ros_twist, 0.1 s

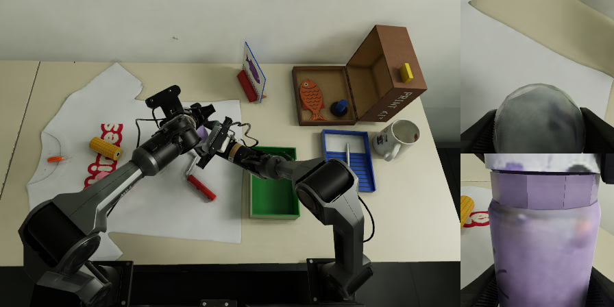R 394 72 108, 55 82 -19, 84 -52 17, 62. L 392 93 193, 61 9 -79, 41 -89 22, 63. Camera 2 -1 874, 39 -3 -92, -2 -100 3

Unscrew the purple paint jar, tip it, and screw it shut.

right_twist: {linear: {x: -0.004, y: 0.005, z: 0.008}, angular: {x: 0.00, y: 0.00, z: 0.00}}
right_gripper: {position: 0.047}
left_twist: {linear: {x: -0.002, y: -0.003, z: -0.022}, angular: {x: 0.00, y: 0.00, z: 0.00}}
left_gripper: {position: 0.047}
